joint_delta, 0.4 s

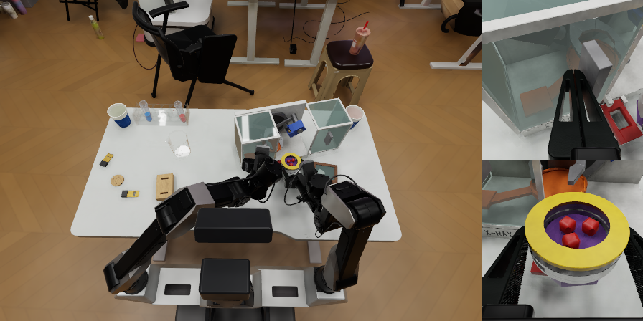R joints 17 111 -9 -87 2 -1, 366 -214 94, 92 32 -21, 33 -95 0, 72. L joints -60 136 -101 -7 49 -21, 389 -104 139, 95 -13 -27, -14 -99 -1, 0. Camera -93 -26 896, 51 -1 -86, 0 -100 1

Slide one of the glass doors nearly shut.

R500500500500500500484 L497500501489495500500
